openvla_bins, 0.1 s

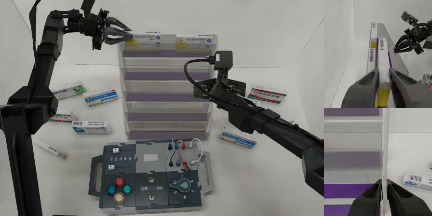R 170 -73 789, 2 -26 97, 100 0 -2, 4. L -100 -221 723, 98 13 15, -2 83 -56, 12. Camera 862, 0 -50 -87

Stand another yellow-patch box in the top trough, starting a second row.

128 128 128 128 128 128 0 128 128 128 128 128 128 95
